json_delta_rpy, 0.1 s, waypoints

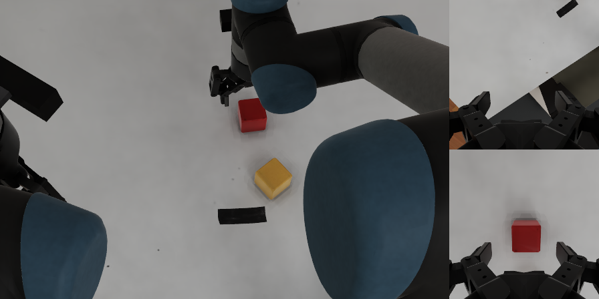R 565 -62 90, 0 0 -100, 1 -100 0, 85. L 325 255 365, 1 -1 -100, -65 -76 0, 85. Camera 70 55 962, 42 -6 -91, -14 -99 0

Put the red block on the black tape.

{"right": {"position": {"x": -5.6, "y": -4.3, "z": -45.0}, "rotation": {"roll": -0.2, "pitch": -0.1, "yaw": -0.6}}, "left": {"position": {"x": -0.1, "y": 0.0, "z": -0.1}}}
